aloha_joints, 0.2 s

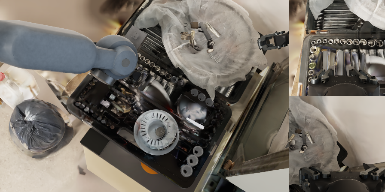R joints -102 -71 45 86 128 -28 3, 674 -265 231, 54 -8 -84, 43 -83 36, 103. L joints 146 57 -91 -96 -138 24 -45, 538 84 2, 33 -10 -94, -27 -96 0, 29. Camera 143 51 870, 36 -4 -93, 29 -95 15
[2.547, 0.991, -1.592, -1.680, -2.417, 0.415, -0.793, 0.28, -1.776, -1.235, 0.791, 1.509, 2.230, -0.487, 0.053, 1.00]

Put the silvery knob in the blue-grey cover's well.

[2.513, 0.998, -1.555, -1.691, -2.435, 0.401, -0.785, 0.31, -1.776, -1.235, 0.791, 1.509, 2.230, -0.487, 0.053, 1.00]
